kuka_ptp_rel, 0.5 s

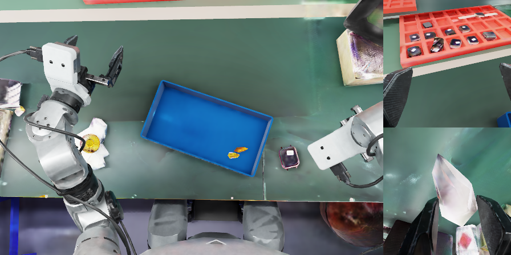R joints -48 -86 60 -22 -13 11 73, 222 -262 80, 3 -19 -98, 88 47 -7, 34. L joints -27 21 25 -27 4 65 -44, 372 209 169, 92 -27 -30, -28 -96 2, 82. Camera 148 7 700, 14 6 -99, 1 -100 -6

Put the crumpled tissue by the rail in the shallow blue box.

R: PTP_REL {A1 -0.24, A2 1.07, A3 -0.04, A4 -0.36, A5 -0.41, A6 0.99, A7 0.58}
R: GRIP(10.1)
